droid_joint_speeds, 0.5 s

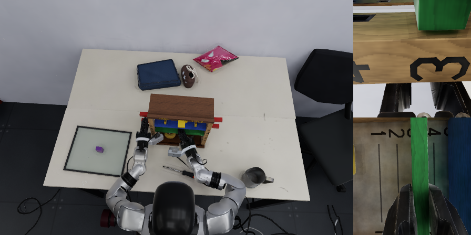R joints -50 -35 64 -20 -40 48 -2, 363 -11 137, 90 43 0, 0 1 100, 13. L joints -33 36 -30 -13 61 39 -14, 404 142 137, 100 -3 0, 0 1 -100, 16. Camera -18 10 1096, 42 -1 -91, 3 -100 2

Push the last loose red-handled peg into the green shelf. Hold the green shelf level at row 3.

[0.07, -0.08, 0.01, -0.14, -0.04, 0.04, -0.01, 0.69, 0.09, 0.03, 0.02, -0.13, 0.04, 0.05, -0.05, 0.66]
